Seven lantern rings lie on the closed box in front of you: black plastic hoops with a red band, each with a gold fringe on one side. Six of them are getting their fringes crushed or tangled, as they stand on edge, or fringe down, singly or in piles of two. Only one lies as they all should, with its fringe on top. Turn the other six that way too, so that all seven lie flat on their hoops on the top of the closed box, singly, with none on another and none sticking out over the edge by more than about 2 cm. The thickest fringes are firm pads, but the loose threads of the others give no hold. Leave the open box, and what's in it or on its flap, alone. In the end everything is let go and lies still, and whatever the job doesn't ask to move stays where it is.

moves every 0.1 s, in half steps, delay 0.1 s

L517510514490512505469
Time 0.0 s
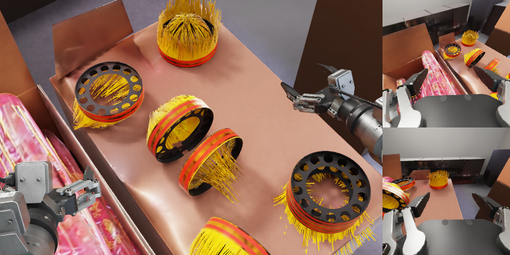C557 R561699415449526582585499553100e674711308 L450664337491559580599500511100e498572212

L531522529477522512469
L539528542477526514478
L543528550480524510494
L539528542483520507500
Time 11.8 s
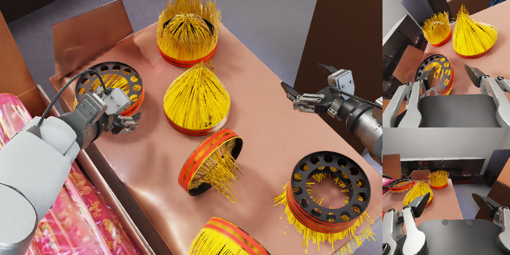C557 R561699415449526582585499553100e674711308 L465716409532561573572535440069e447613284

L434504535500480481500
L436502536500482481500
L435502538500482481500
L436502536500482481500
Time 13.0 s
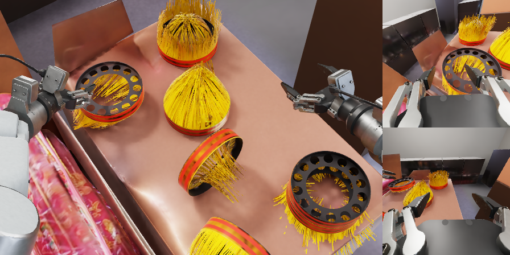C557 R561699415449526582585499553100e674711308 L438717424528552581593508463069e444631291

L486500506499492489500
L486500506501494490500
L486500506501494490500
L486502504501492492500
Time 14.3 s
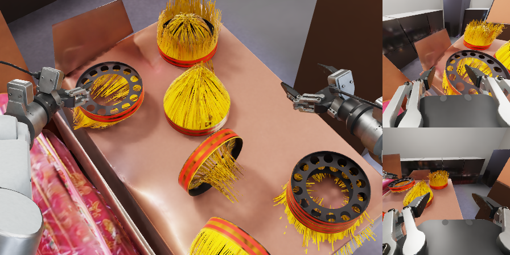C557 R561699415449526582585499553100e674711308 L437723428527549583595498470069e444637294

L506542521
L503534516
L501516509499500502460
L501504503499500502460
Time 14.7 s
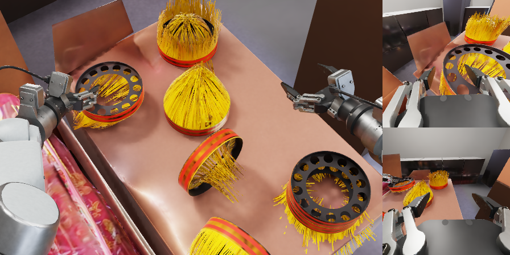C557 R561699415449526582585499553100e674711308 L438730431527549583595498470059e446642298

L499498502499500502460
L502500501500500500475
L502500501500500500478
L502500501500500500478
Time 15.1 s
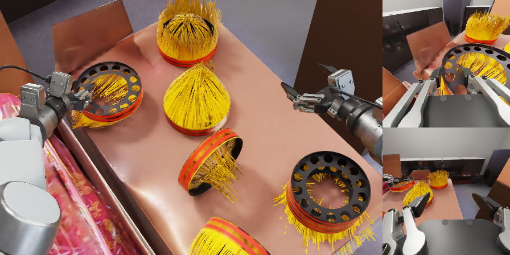C557 R561699415449526582585499553100e674711308 L438729431526549583596498471037e446642298

L502500501500500500478
L501480496
L501460490
L506428487506508514490
L519412487512516529490
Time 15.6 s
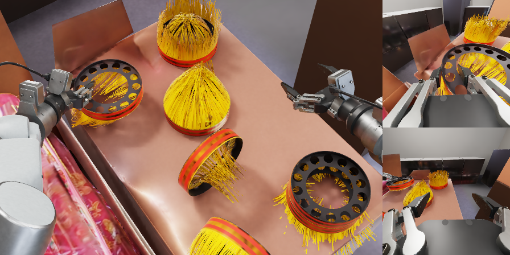C557 R561699415449526582585499553100e674711308 L439723429526550583595503468037e446636295

L544402500513520531490
L559404504511520531490
L568424511512520533490e532420506
L568442516512520533490e539432517
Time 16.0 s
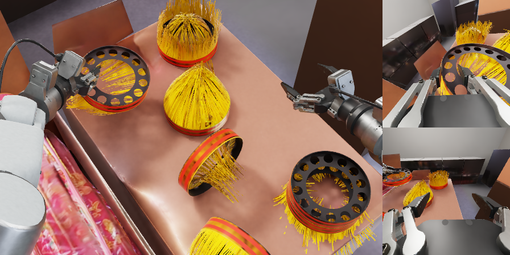C557 R561699415449526582585499553100e674711308 L449704431526548584586528458037e448622293

L540478507505512518490
L510492501
L494502498
hold
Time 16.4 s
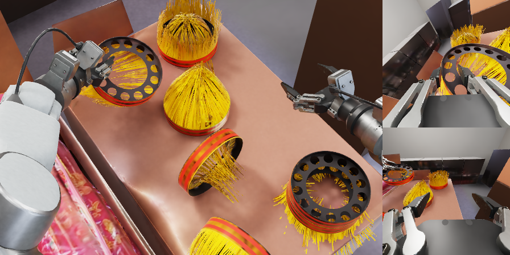C557 R561699415449526582585499553100e674711308 L454702432526548584581536454037e452616295

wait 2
L498500499510518535490
L498498499520538567490
L500498500523544579490
L496498501525544579490
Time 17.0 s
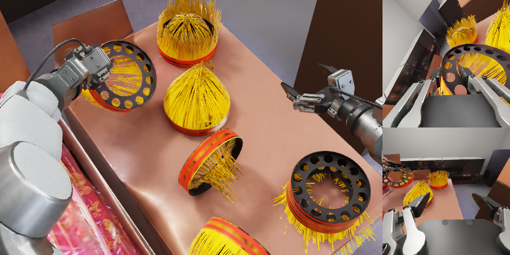C557 R561699415449526582585499553100e674711308 L454701432526548584549568446037e456613298

L496500499523546579490e530484524
L494500498523544579490e522488516
L495494503525542578490
L501496503525544578490
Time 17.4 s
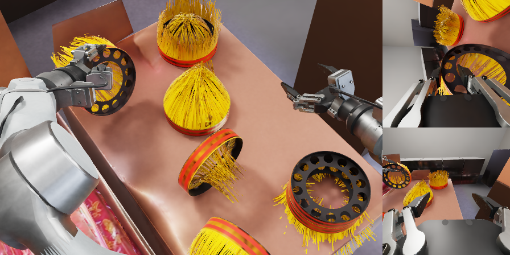C557 R561699415449526582585499553100e674711308 L454702432526548584475587458037e463609304

L500498500524546577490
L498500499523544579490e523490514
L497496501525544579490e522490511
L504494501524546577490
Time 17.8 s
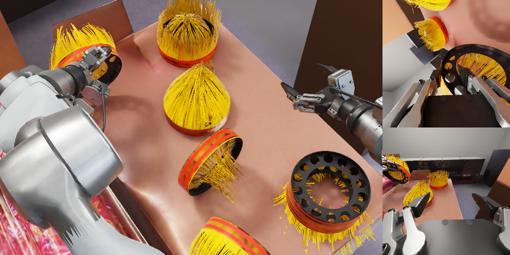C557 R561699415449526582585499553100e674711308 L454702432526548584426565485037e469607308

L529496509519530559490
L550492520519516540490
L565518521514514530490e515500511
L558540521512512527490e502518513
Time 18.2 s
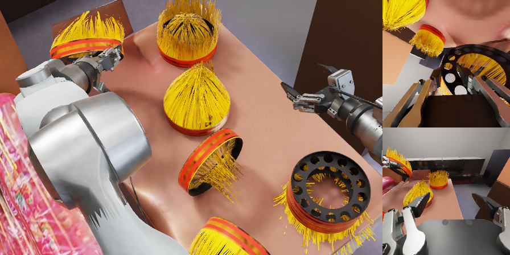C557 R561699415449526582585499553100e674711308 L461702435523546586406535507037e475606312

L548540520511508518490
L539554515509508518490
L527564515511508525490
L522568511508508521490e491548520
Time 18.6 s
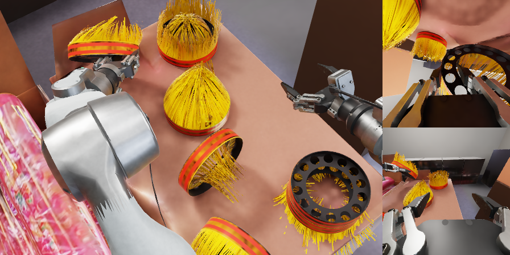C557 R561699415449526582585499553100e674711308 L469713439521541589403516515037e477613316

L517558507510508526490e487546515
L506546513515508530490
L513542506507508517490
L506534502
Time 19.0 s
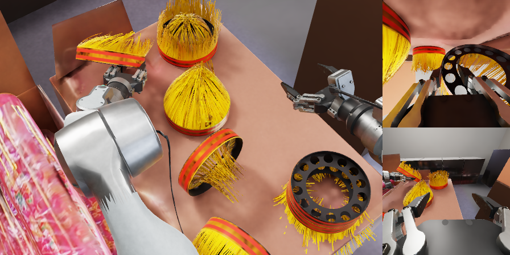C557 R561699415449526582585499553100e674711308 L471722441519538590402501520037e476619319

L497512503501500503533e468516488
L501506503502500501533e462512481
L502496501503498497528
L504500495500500500510
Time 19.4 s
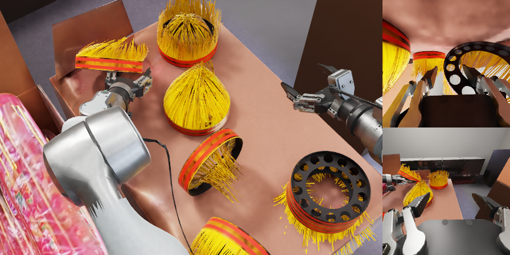C557 R561699415449526582585499553100e674711308 L470724441518538591402500520067e472622318

L498502480496500501500e474490477
L493500468491500501500e466480468
L490504453487500502500
L494514441482502503500
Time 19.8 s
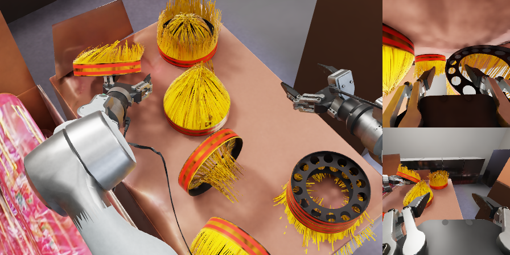C557 R561699415449526582585499553100e674711308 L469725435518544588402500520069e468619314

L488526433482500505500
L489530431482500505500e478476470
L493524451487500502500e475488473
L493520458487500500500
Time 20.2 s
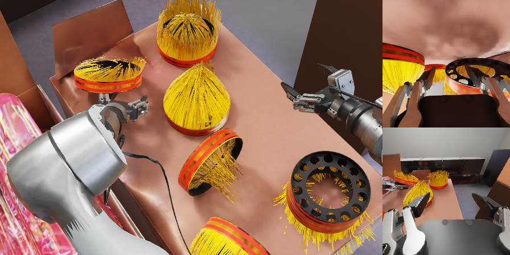C557 R561699415449526582585499553100e674711308 L466731422516555582402500520069e467614310

L496528448484502503500
L491528444482500505500
L493524451482500503500
L495510463486502504500e496484486
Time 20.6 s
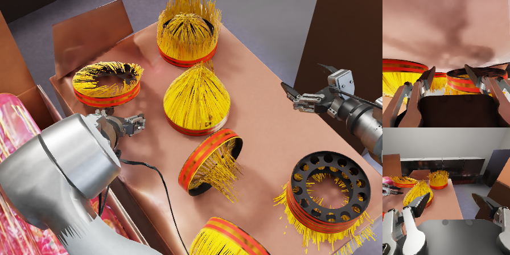C557 R561699415449526582585499553100e674711308 L464737412515565575402500520069e466611307

L496506467486502504500e495482484
L493498464489500503500
L493496458489500503500
L491472455493500502500
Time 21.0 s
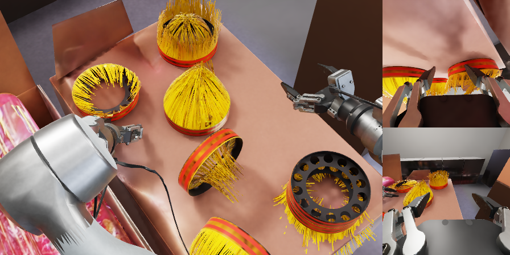C557 R561699415449526582585499553100e674711308 L462738404514572568402500520069e466606303

L494446460
L493418458
L491408449
L495438469
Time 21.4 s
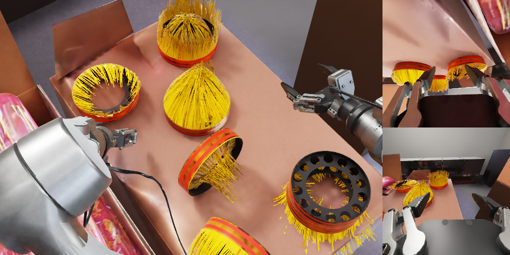C557 R561699415449526582585499553100e674711308 L461724395514572568402500520069e466597296

L499478489
L504502495
hold
hold
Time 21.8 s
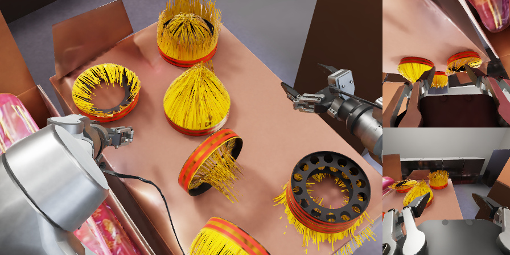C557 R561699415449526582585499553100e674711308 L460721394514572568402500520069e467592291

hold
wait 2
L522486484494510504500
L542474467487522508500
L561452454487526508500
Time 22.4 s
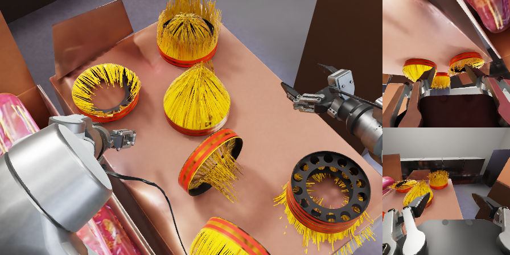C557 R561699415449526582585499553100e674711308 L465719390517576563404498528069e471588289

L567440442489526509500
L576438434487528508500
L576438434487528508500e537448436
L565448447491522508500e520462439
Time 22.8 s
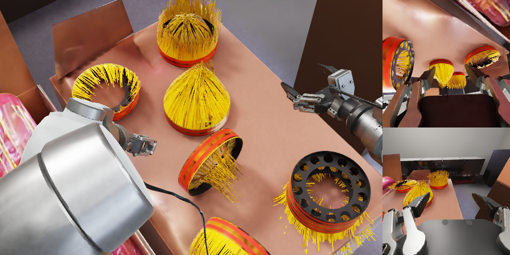C557 R561699415449526582585499553100e674711308 L479708377523583551412496547069e480578282

L559456460495518503500
L557464460493518502500
L536476474495512503500
L539480477497512503500e493494468
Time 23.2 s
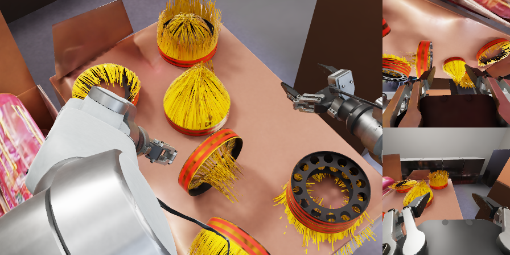C557 R561699415449526582585499553100e674711308 L490701370527585544418497557069e483573273

L543484472495514503500e488496467
L549480478496514501500
L538484481496512501500
L528488484497510501500e493498481
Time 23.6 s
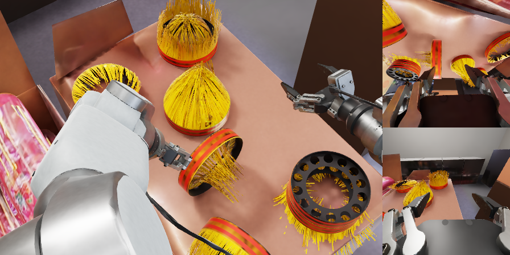C557 R561699415449526582585499553100e674711308 L498698364530587538423498564069e483571268

L523492486497510501500e484504484
L523496493497510501500
L521498494497508501500
L514498496497508501500
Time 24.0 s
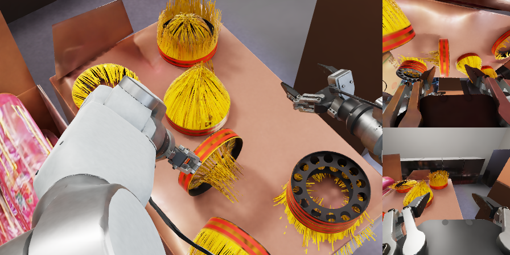C557 R561699415449526582585499553100e674711308 L502697362532588535428499569069e482572266

L512498495497508501500e484508497
L513498498497506501500e480508498
L515498499498506499500
L511500499
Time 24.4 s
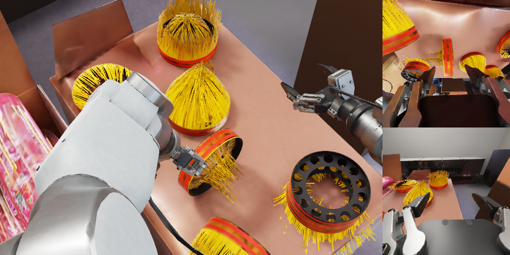C557 R561699415449526582585499553100e674711308 L504696360533589531431500573069e480572266

L504500501
hold
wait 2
L507518511
L513536519
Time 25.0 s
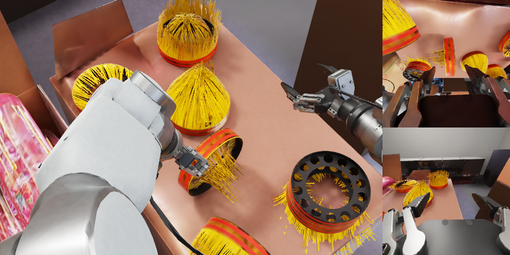C557 R561699415449526582585499553100e674711308 L505697361533589531432499573069e480573268

L518544516
L517542514
L510526509e479516519
L506520506e477516512
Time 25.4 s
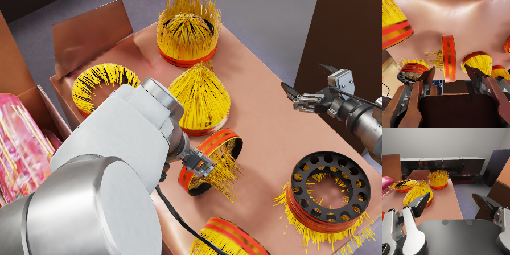C557 R561699415449526582585499553100e674711308 L508705364533589531432500573069e479575275

L508518509
L507514504500498500460
L503504503500498500460
L500500500500500500460
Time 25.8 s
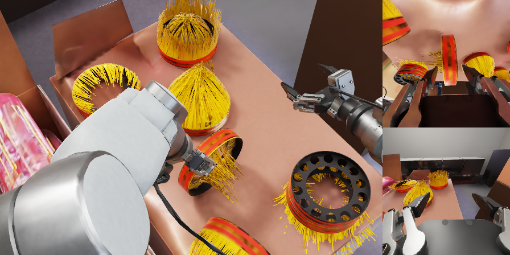C557 R561699415449526582585499553100e674711308 L509708365533589531431500573040e477577277

L501500498500500500474
L501500498500500500485
L501502498500500500485
L500500500500500500485
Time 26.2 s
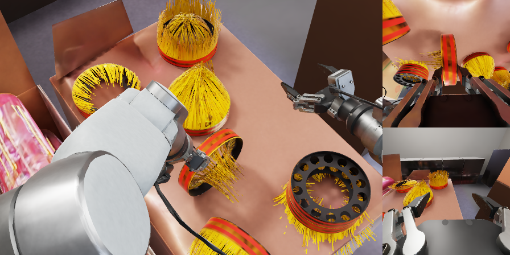C557 R561699415449526582585499553100e674711308 L509708365533589532431500573030e477577276

L496494499
L492486499
L484476503512488495490
L480470508524476491490e460502435
L490484497514484494490e471504453
